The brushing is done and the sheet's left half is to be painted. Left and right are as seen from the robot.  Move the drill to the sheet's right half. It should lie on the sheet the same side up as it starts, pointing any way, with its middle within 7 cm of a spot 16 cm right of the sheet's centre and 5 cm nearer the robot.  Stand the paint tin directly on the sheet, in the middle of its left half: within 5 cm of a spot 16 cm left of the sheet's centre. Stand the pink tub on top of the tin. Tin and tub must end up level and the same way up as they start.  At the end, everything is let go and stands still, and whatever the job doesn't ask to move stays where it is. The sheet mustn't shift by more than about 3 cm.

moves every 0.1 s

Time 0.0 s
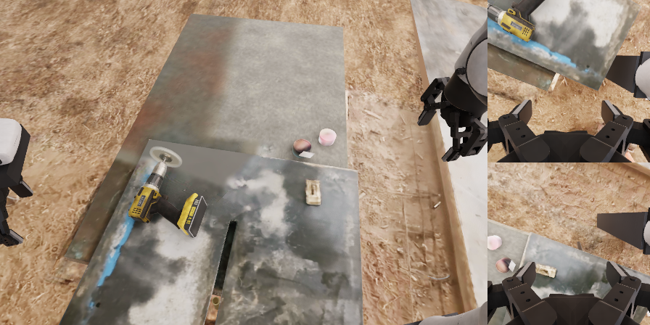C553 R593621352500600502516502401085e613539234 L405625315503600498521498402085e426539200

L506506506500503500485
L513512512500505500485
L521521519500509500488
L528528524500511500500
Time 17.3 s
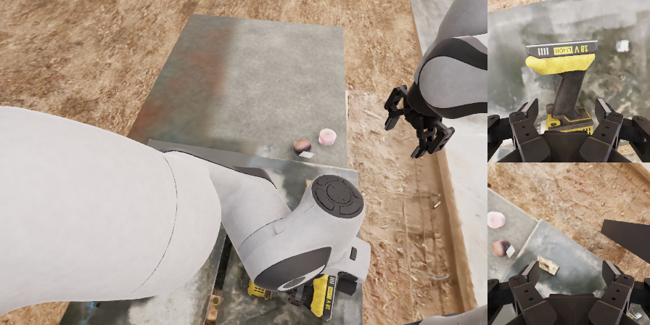C553 R584633363500600502542502409076e612533251 L529671302500600499462499408070e445538259

R476534539499478500500 L476451502
R476533539499478500500 L467456501
R476534539499478499500 L457464501
R476534539499479499500 L451470500
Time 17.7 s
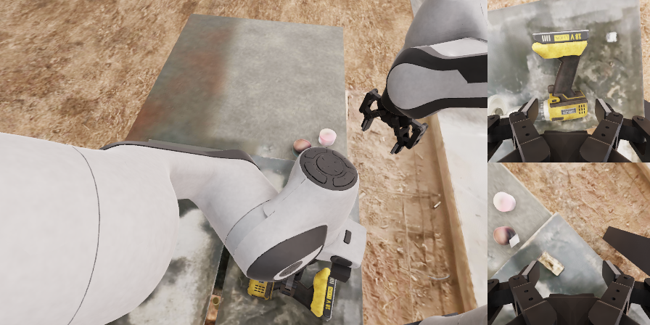C553 R578641371500600502558502418076e609531264 L523661304500600498461498408070e439534251

R475535539499479499500 L446477500
R475535540499479499500 L444482501
R475536540499478499500 L443486501
R475536540499478500500 L443488502
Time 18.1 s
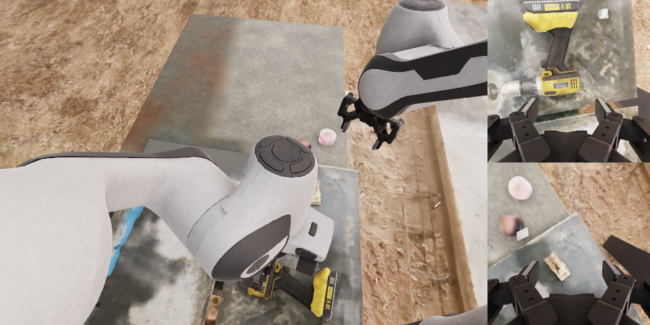C553 R572650380500600501573501432076e604531279 L510656305499600498461498408070e433532241

R475536540499478500500 L443489501
R475537540499479500500 L444489501
R474537540499479500500 L444489501
R473537540499479500500 L445489500
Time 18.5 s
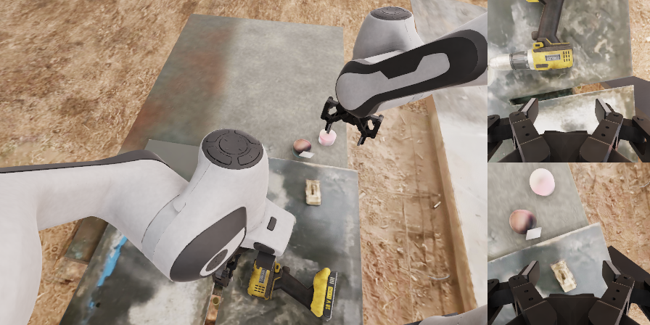C553 R565661390500600500587500450076e598535295 L493654307499600498461498408070e426531231

R472537540499479500500 L445489500
R471537539500479501500 L446489500
R470537539500479501500 L446490500
R471537539500479501500 L447490499
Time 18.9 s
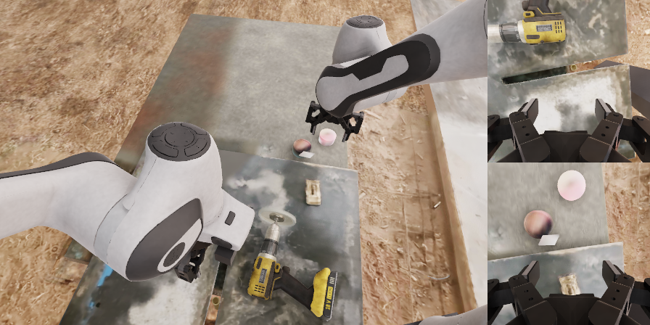C553 R559670399500600500595500469076e593541308 L478653308498600498461498408070e421531224

R472537539500479501500 L447490499
R473537540500479500500 L447490499
R474537540500479500500 L447490500
R480529533500484500500 L446490500
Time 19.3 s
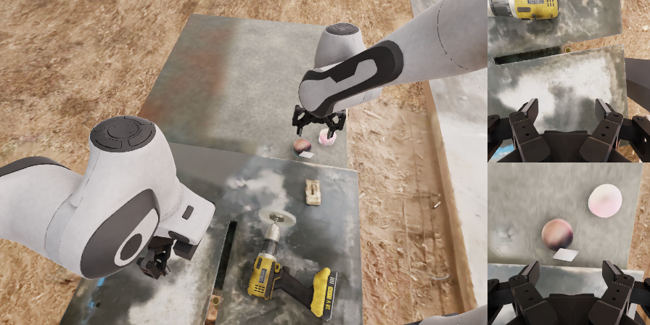C553 R552678407500600499599500485076e589548317 L466651309500600498462498408070e417533217

R486522526500489500500 L445491501503502500500
R492515519501492500500 L446491501503502500500
R496508514501494500500 L447492500
R498504510501496500500 L447492500
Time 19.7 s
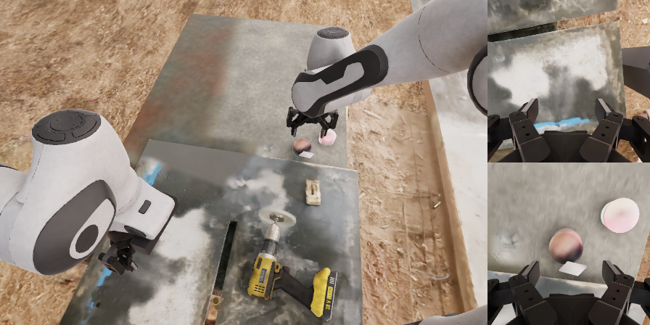C553 R549683412500600499600500493076e587553323 L451650311500600498462498407070e415534211

R498503508501497500500 L448492500
R499503507 L448492500
R499503506 L448493500
R499504505 L449493499
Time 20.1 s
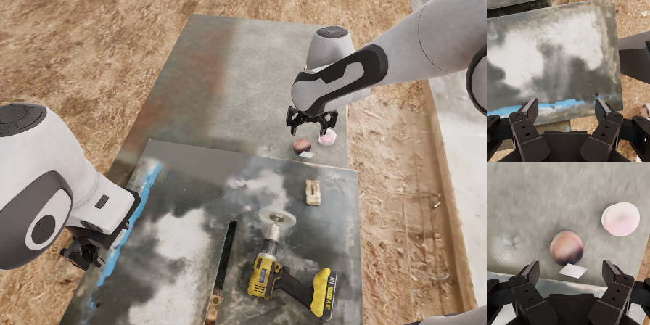C553 R549683413500600500600500495076e587554323 L436648312500600499462499407070e414536206

R499503504 L449494499
R499502502 L449494499
L450494500
L449494500
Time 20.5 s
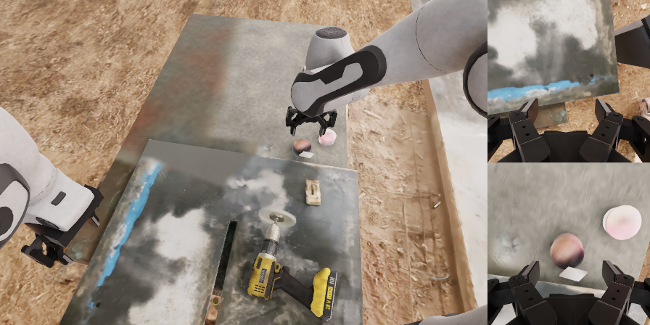C553 R549684414500600500600500496076e587555324 L419647314500600499462499407070e415537204

L452493501
L456492502
L464493502
L470494502
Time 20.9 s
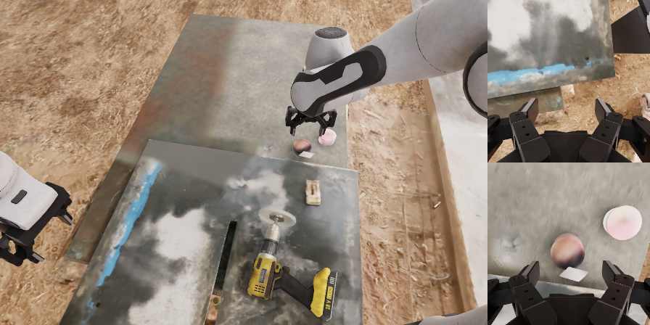C553 R549684414500600500600500496076e587555324 L407645314501600500462501407070e416537204

L474495502
L477496502
L480497502
L482498502
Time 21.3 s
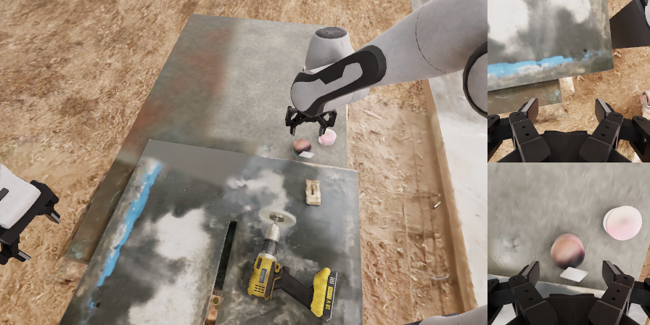C553 R549684414500600500600500496076e587555324 L403645315501600501462501407070e416537204

L483498502
L486499502
L486498502
L485498501
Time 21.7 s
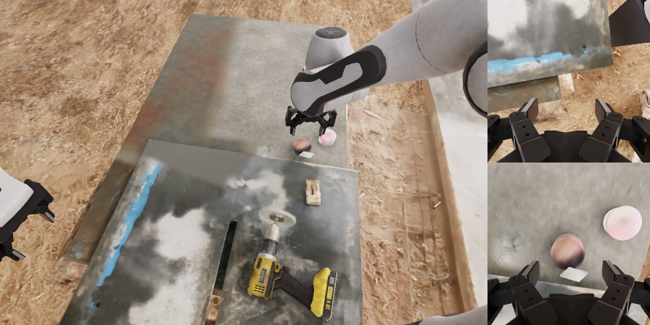C553 R549684414500600500600500496076e587555324 L400644315501600501462501408070e416537205

L486498501
L488499501
L491499501
L493499501
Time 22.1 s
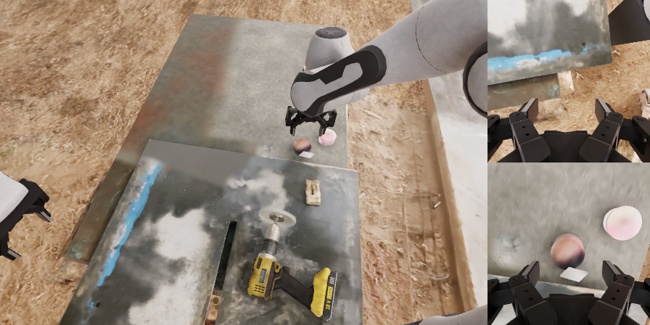C553 R549684414500600500600500496076e587555324 L398644315501600501462501407070e416536205

L494499501
L494499501
L495499501
L498499501
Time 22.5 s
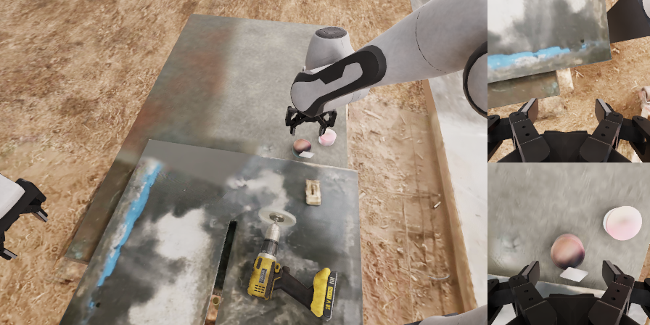C553 R549684414500600500600500496076e587555324 L396644315500600500461500408070e415536206

hold
L502500501
L502500500
hold
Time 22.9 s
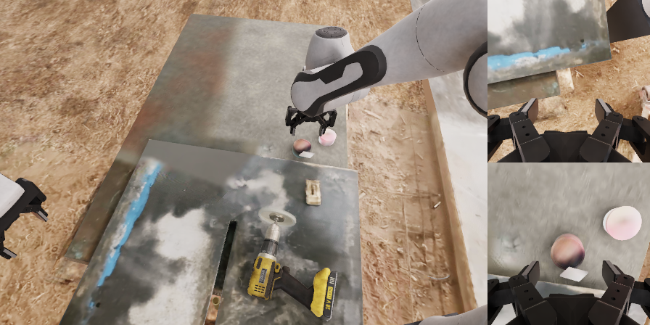C553 R549684414500600500600500496076e587555324 L396644315500600500460500408070e415536206

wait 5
R498511502
R495521504
R494535505
R494548505
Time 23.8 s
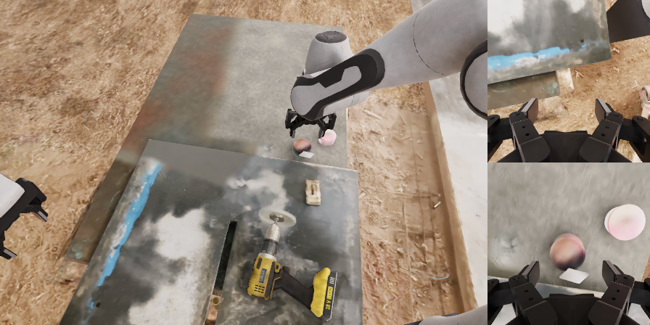C553 R549686414500600500600501496076e587555325 L396644315500600500460500408070e415536206

R494553506
R495547506
R495538506
R495523509
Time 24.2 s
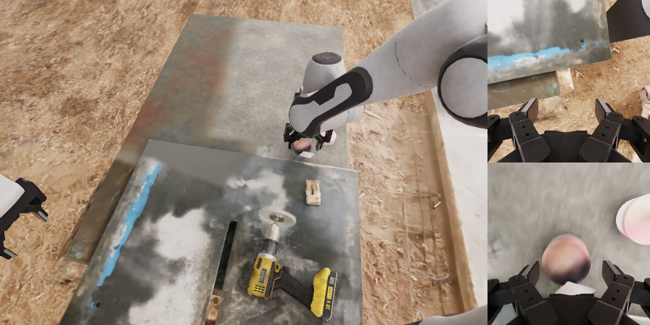C553 R549699412499600499600501497076e585561330 L396644315500600500460500408070e415536206

R494513511
R494507511
R495505511
R495505510
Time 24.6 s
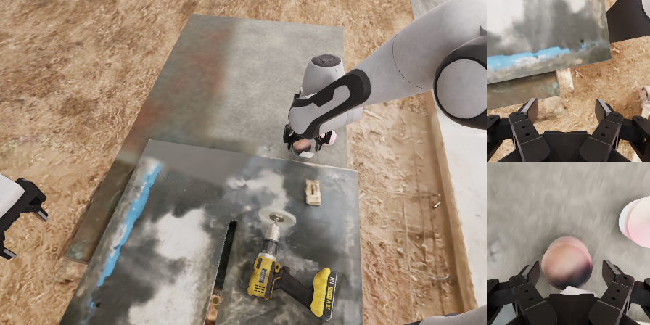C553 R548700412499600500600501497076e585563331 L396644315500600500460500408070e415536206

R495506509
R496506508500500499460
R498506505499500499460
R500504503499500499460
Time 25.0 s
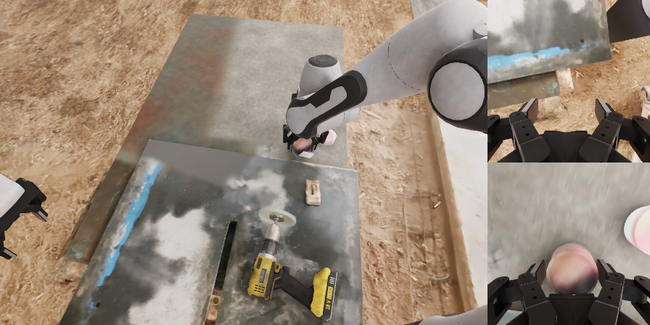C553 R547702414499600501600501497062e584564332 L396644315500600500461500408070e415536206

R501502501499500499460
R502499499499500499460
R502499497499500499460
R502499497499500499460
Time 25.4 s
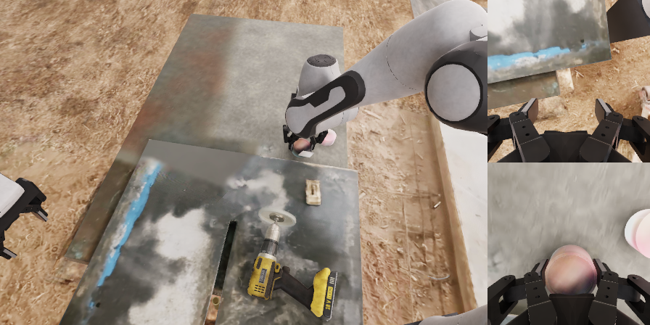C553 R547702415500600500600500496053e584565332 L396644315500600500461500408070e415536206

R501500497
R501500497
R501500498
R501500498
R501491498
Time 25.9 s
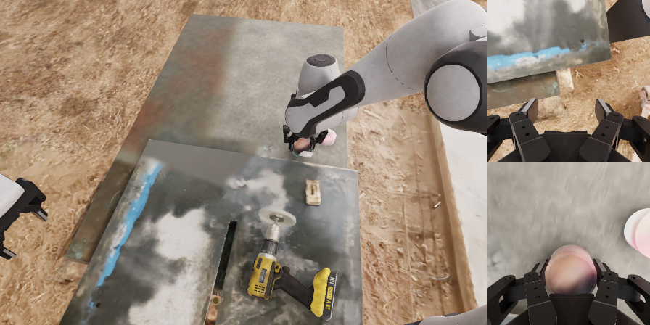C553 R547702415500600500600500496053e584565332 L396644315500600500461500408070e415536205

R501482498
R501470498
R500458500
R499454500
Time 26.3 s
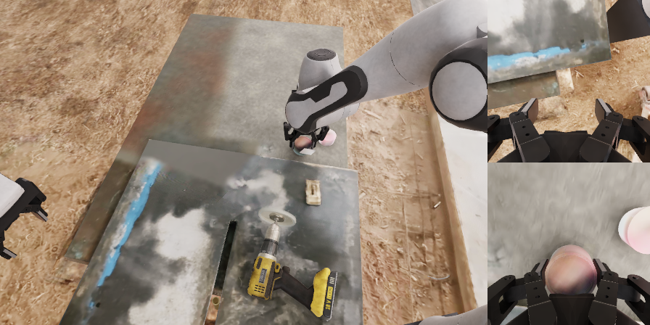C553 R548697415501600499600499496053e584563331 L396644315500600500461500408070e415536205

R499454499
R499467497
R500479495
R500489494
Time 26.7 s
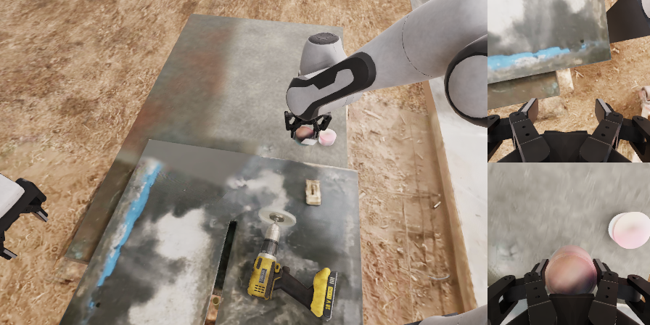C553 R548689416502600499600498496053e585559328 L396644315500600500461500408070e415536205

R500494493
R500495493
R499494494
R499493495
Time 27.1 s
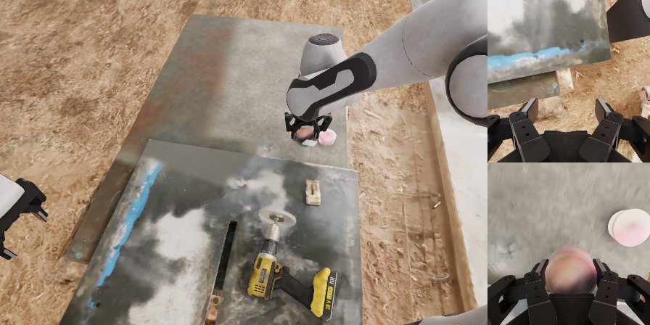C553 R548689415502600499600498497053e585558327 L396644315500600500460500408070e415536205

R499493497
R499495498
R500498500
hold
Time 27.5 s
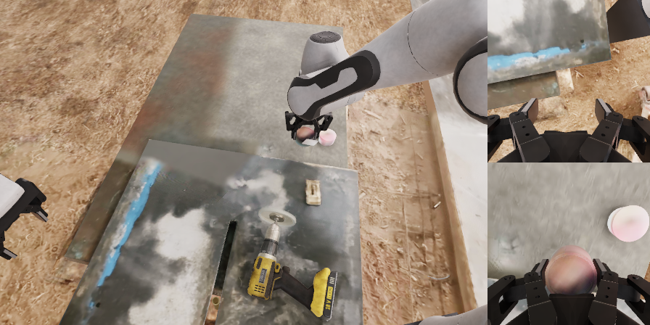C553 R548687414501600499600499497053e586557326 L397644315500600500461500408070e415536205

R500502502
R499503502
R498502502
R498502502
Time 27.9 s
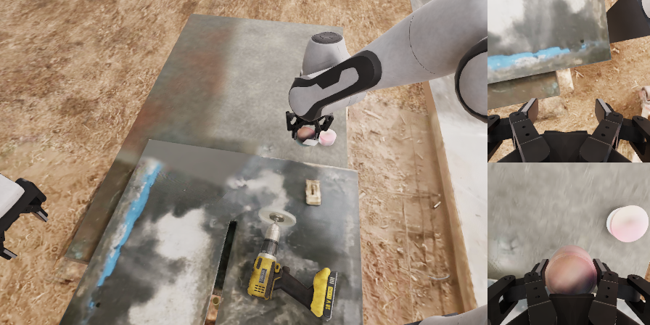C553 R548687414501600500600499496053e586556326 L397644315500600500461500408070e415536205

R498502502
R498502501
R499502501
R499502501
R491502495
R483501488
R472501479
R465500472
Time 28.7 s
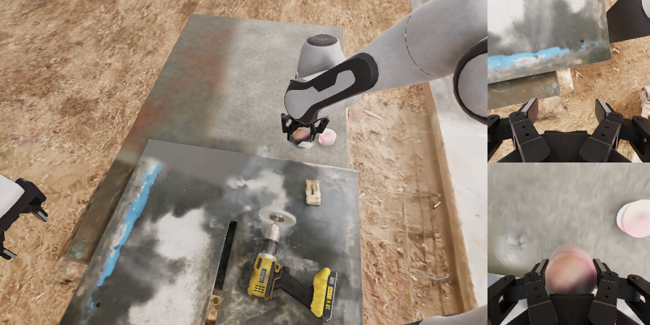C553 R543688411500600499600500497053e585556325 L396644315500600500461500408070e415536205

R463499469
R463497468
R465495468
R469493469
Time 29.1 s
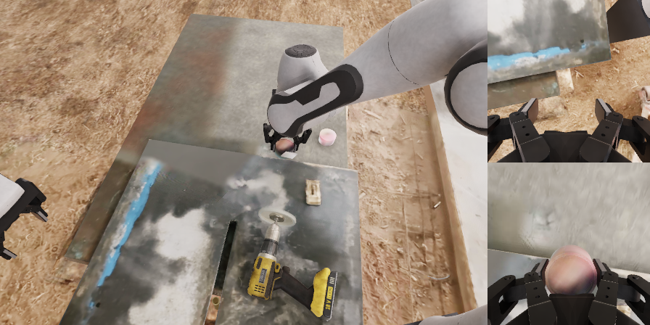C553 R529689403499600499600501497053e580556323 L396644315500600500461500408070e415536205

R470492469
R470492468
R470492469
R470493469
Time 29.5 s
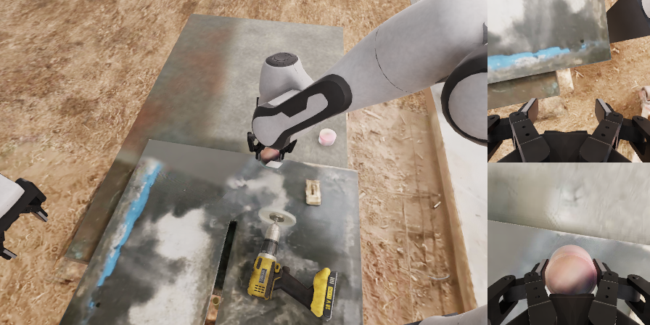C553 R518688394499600498600501496053e576555320 L396644315500600500461500408070e415536205

R469493469
R471494471
R470494471
R470494471
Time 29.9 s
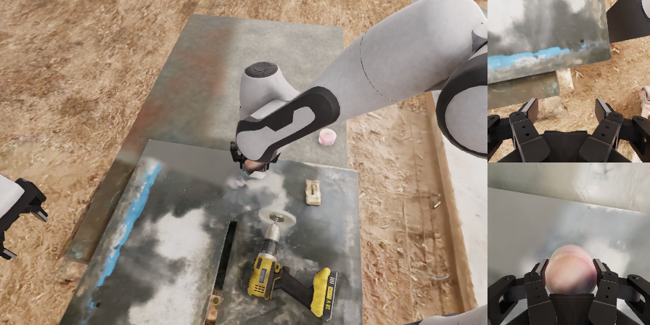C553 R506688385498600498600501496053e572555317 L396644315500600500461500408070e415536205

R470494472
R469494472
R468494473
R468493475
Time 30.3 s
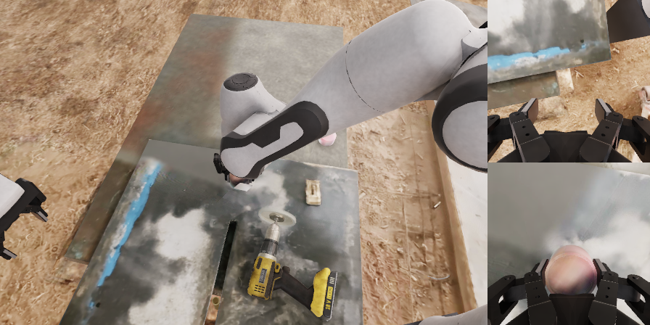C553 R496688375498600498600502496052e568555314 L396644315500600500461500408070e415536205

R466493476
R465494477
R465496478
R465498477501500497490
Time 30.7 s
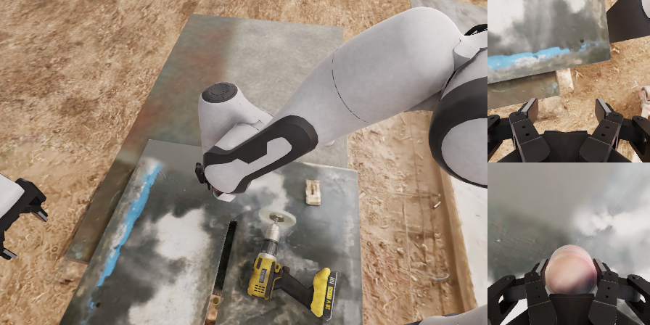C553 R485686366497600499600503496052e565555311 L396644315500600500461500408070e415536205

R464499477501500497490
R465500477501500496490
R464500477501500496490
R463500477501500496490
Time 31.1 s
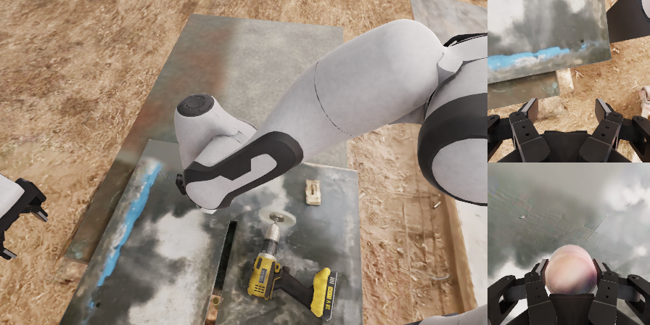C553 R474685357497600499600503496052e560557308 L396644315500600500461500408070e415536205

R463500478501500496490
R462502478501500496490
R462504478501500496490
R463505479501500496490
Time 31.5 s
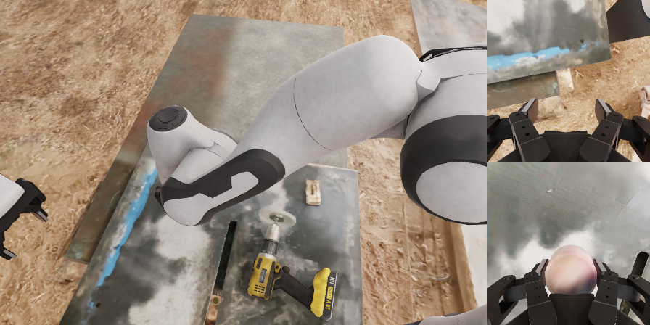C553 R464685350497600499600503496052e556560306 L396644315500600500461500408070e415536205

R474504488501500496490
R478508492501500496490
R482511495502500496490
R483512496502500496490
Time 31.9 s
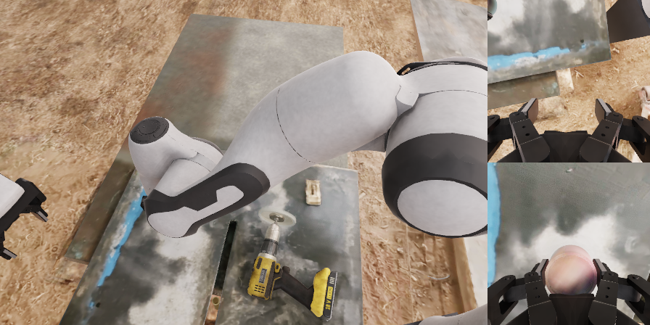C553 R456687344497600498600503496052e552564305 L396644315500600500461500408070e415536205

R485511496502500496490
R488512498502499496490
R492511501502499496490
R495511504502500496490
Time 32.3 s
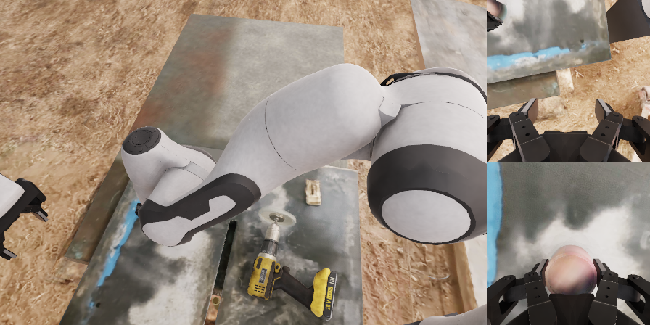C553 R453691341497600498600503496052e549567305 L396644315500600500461500408070e415536205

R497510505502500496490
R497510505502500496490
R497509505502500497490
R497508505502499497490
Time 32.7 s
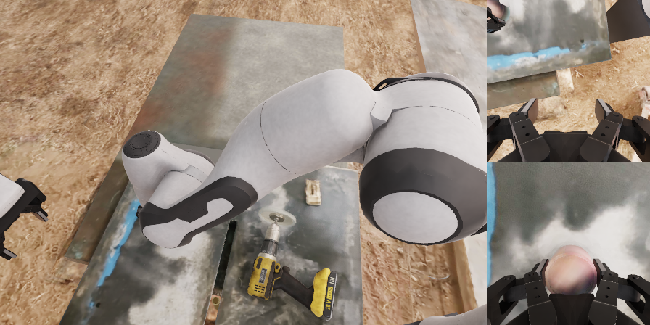C553 R452694341498600497600502496052e548569306 L396644315500600500461500408070e415536205

R497505505503499497490
R496503506503499497490
R496501506503499498490
R496500506503500498490
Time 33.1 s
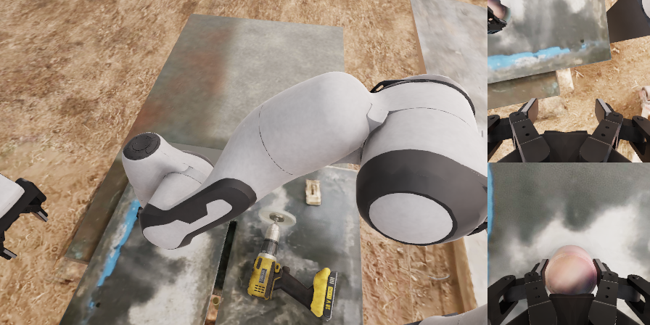C553 R452695341498600497600502496052e547570306 L396644315500600500461500408070e415536205

R497500506503500498490
R497500506503500498490
R498500505502499498490
R499501503
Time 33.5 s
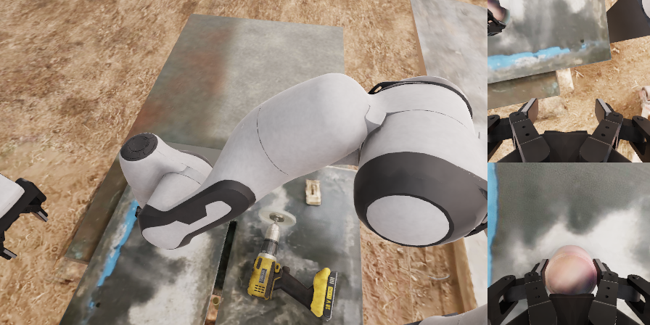C553 R452695342498600499600502496052e547571306 L396644315500600500461500408070e415536205

hold
hold
hold
hold
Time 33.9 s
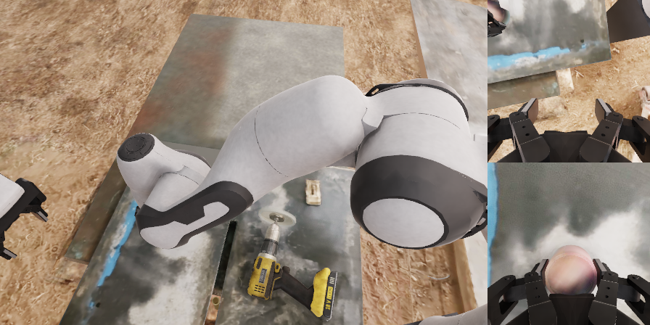C553 R451696343500600500600500497052e546572306 L396644315500600500461500408070e415536205

hold
hold
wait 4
R501499499500500500524
R501499499500500500524
